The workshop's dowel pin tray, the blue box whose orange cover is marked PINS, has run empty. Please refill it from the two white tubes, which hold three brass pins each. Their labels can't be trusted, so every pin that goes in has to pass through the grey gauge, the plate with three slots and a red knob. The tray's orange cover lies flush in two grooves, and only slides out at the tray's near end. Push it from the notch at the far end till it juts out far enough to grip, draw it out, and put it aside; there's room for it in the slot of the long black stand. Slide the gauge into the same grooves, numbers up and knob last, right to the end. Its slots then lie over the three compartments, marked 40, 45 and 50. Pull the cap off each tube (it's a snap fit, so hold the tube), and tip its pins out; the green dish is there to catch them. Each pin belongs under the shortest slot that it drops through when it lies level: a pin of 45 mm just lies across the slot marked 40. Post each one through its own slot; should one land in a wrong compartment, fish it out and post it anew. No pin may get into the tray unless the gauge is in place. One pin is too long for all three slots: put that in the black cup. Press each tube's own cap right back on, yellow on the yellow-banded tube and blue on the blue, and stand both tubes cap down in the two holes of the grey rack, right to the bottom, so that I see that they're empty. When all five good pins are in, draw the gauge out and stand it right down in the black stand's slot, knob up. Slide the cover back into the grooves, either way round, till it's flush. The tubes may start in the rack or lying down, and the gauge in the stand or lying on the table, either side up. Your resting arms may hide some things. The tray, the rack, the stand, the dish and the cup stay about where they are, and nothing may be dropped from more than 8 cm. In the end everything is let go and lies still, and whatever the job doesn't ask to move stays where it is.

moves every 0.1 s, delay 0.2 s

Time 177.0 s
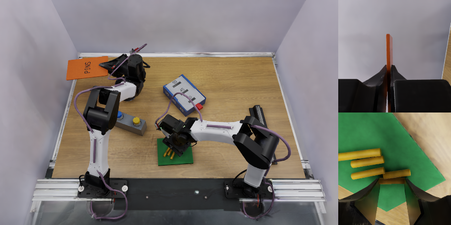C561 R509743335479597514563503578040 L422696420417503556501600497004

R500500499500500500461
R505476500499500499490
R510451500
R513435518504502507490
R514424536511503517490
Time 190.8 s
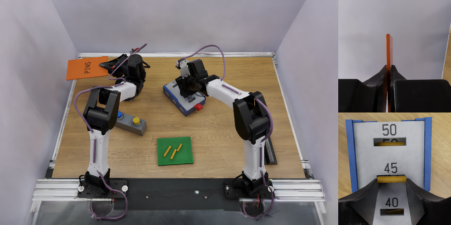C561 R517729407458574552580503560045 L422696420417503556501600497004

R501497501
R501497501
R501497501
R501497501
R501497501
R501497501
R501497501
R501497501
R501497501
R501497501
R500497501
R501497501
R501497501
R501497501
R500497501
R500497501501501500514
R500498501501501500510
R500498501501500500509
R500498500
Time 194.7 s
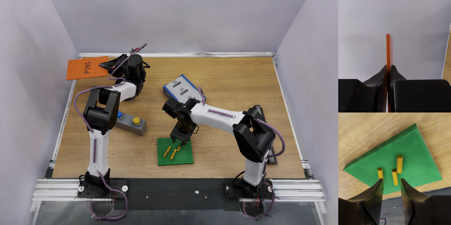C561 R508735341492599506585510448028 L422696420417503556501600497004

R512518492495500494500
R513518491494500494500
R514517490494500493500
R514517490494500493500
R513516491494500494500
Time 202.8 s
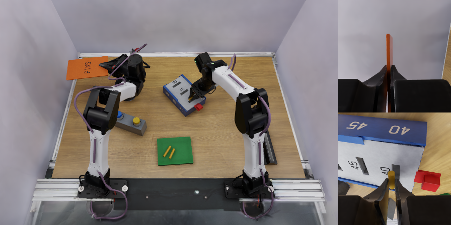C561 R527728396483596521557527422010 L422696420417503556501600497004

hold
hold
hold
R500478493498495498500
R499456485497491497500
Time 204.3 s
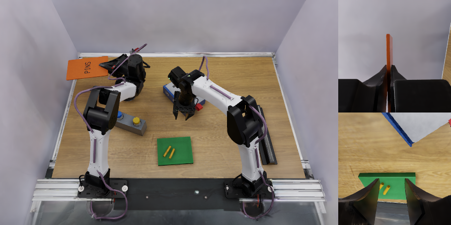C561 R510727364486599506599513506046 L422696420417503556501600497004

R488514452503444493512
R488513451503444493508
R488511452503446494510
R489511453502448495506
R490514460502457496500
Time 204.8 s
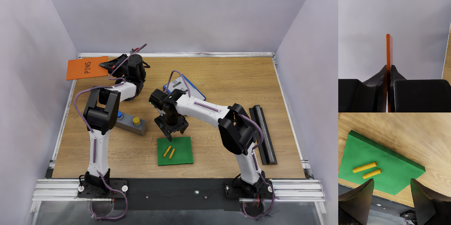C561 R502732344493600499574505567061 L422696420417503556501600497004

R491518467502465497500
R497520484501481498500
R503522497501494499500
R506519505
R506516505
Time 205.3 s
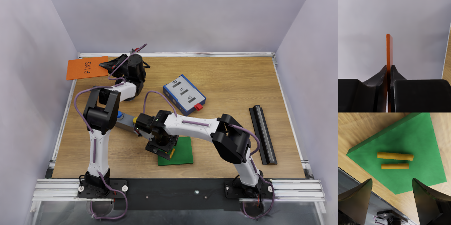C561 R498736330497600498543503590065 L422696420417503556501600497004

R504511505
R503509505
R505509504
R505509504
R505508503
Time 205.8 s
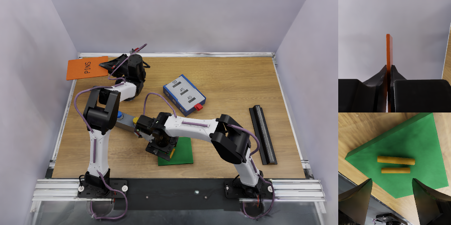C561 R498737330496600498543503590065 L422696420417503556501600497004

R504506503
R502505501
R501504500
R501503499
R501503499
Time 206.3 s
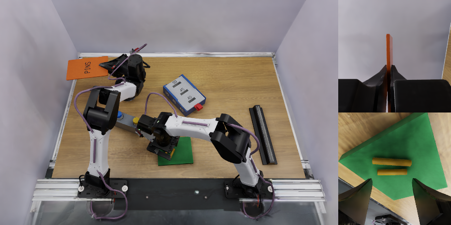C561 R499739331497600499544502590065 L422696420417503556501600497004

R501502499
hold
hold
hold
hold
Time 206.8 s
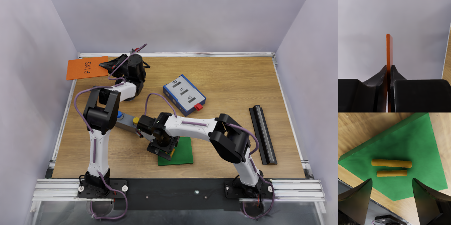C561 R499740331498600498544502590065 L422696420417503556501600497004

R500506499499499499500
R499513499498499498500
R500511500
R499507500
R498501500
R497501500
R497501500
R498501500
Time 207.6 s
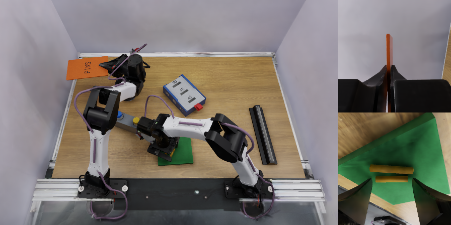C561 R499743331500600497543503590065 L422696420417503556501600497004

R498501500
R498501500
R498501500
R498501500
R498501500500500500460
R498501500500500500460
R498501500500500500460
R498501501500500500460
R499501500500500500460
R499501500500500500460
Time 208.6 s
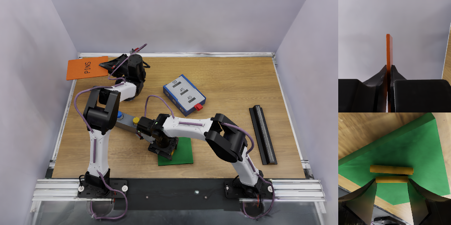C561 R499743331500600497543503590050 L422696420417503556501600497004

R502478501499501500490
R505456502
R500449520502505508490
R497448537506509516490
R498454566511515525490
R496458588516518532490
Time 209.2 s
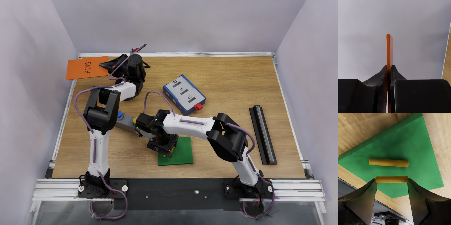C561 R499736336498600498546503589050 L422696420417503556501600497004

R492465596518517531490
R489470593518515528490
R485471587517511524490
R481468585517509522490
R483470589517508520490
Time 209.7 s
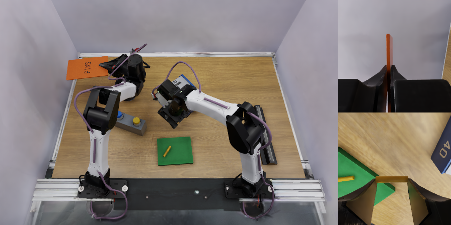C561 R506728369475595520567503574050 L422696420417503556501600497004

R489474590516508518490
R496476590516508516490
R498476589517507516490
R498479581517506514490
R497482574516505513490
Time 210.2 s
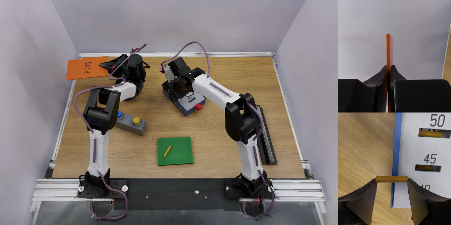C561 R507724401465585539577502564050 L422696420417503556501600497004

R494491553513502511490
R491498535511500509490
R489501515507498507490
R486502504506497506490
R487499501504497505490
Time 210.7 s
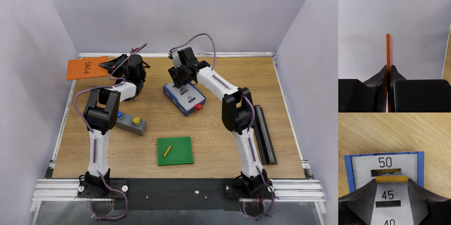C561 R511728419463578550581501558050 L422696420417503556501600497004

R488495501503497505490
R490496498501497503490
R491496497501498502490
R491496497501498502490
R491496497501498502490
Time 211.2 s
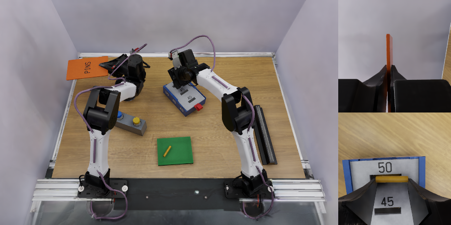C561 R510729420462576552581501558050 L422696420417503556501600497004

R491496497501498502490
R491496497501498502490
R491496497501498502490
R492496497501498502490
R493497497500498502490
R495496497
R497496497
R498497498
R498497498
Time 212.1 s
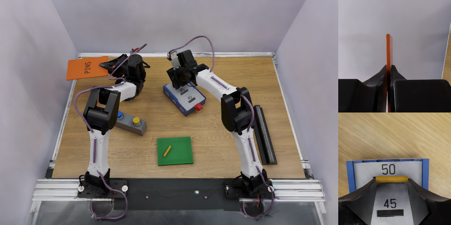C561 R508729420460576552580501560050 L422696420417503556501600497004

R499497498
R499497499
R499497499
R500497499
R500497499
R500497499
R501497499
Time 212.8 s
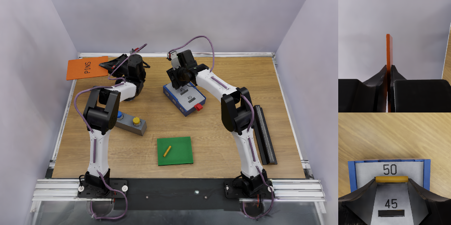C561 R508729420459576551580502560050 L422696420417503556501600497004

R501497500
R501497500
R501497500
R501498500
R501498500
R501498501
R501498502
R501498502
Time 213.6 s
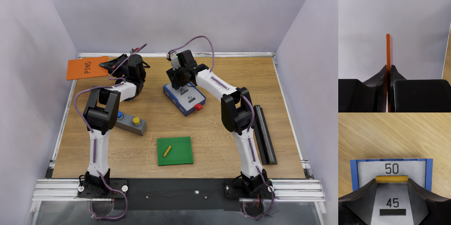C561 R508729419459576550579503561050 L422696420417503556501600497004

R501498502
R501498502501501500514
R501498502501501500510
R501498502501501500509
R501498503
R502498503
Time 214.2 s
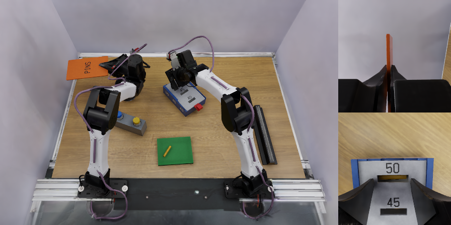C561 R508729419459576550579503561059 L422696420417503556501600497004

R501498503
R506478497499500498500
R509458491496500496500
R519459480492500492500
R527468472490500488500
